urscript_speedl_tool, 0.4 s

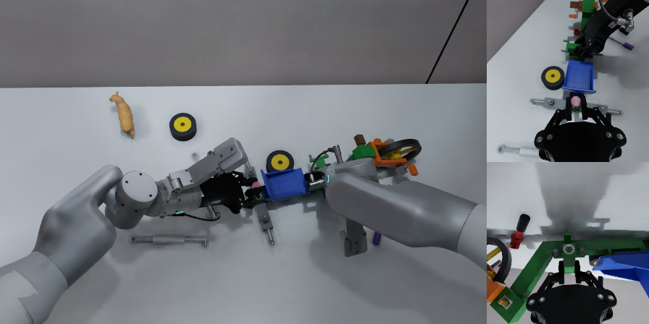R 156 993 469, -6 86 51, -96 9 -27, 16. L 17 970 424, 76 55 34, 43 -4 -90, 14. Camera 1052, 0 90 44, 100 0 0

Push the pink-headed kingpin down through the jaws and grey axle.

speedl(in_tool([0.000, 0.000, 0.000, 0.00, 0.00, 0.00]), a=5) # right
rq_move(255) # right
speedl(in_tool([-0.001, 0.000, -0.001, 0.00, 0.00, 0.00]), a=5) # left
rq_move(255) # left
